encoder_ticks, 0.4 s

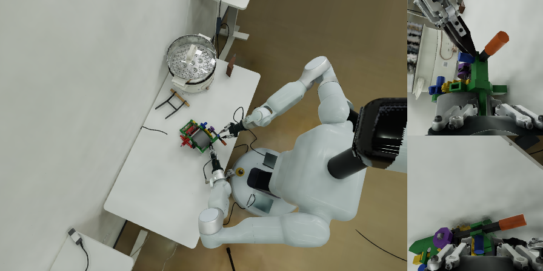R joints -41 31 -35 117 -121 24 -22, 409 -99 71, 56 41 -72, -58 82 2, 29. L joints -11 -64 119 -89 -9 8 -50, 446 -34 44, 53 -78 -33, -34 16 -93, 18. Camera 390 213 1336, 9 -21 -97, -93 -37 0
1579,2396,1655,3380,676,2318,1793,29,1920,1315,3405,1038,1949,2136,1477,18

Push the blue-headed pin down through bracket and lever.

1579,2392,1657,3383,674,2314,1794,30,1920,1315,3405,1038,1949,2136,1477,17
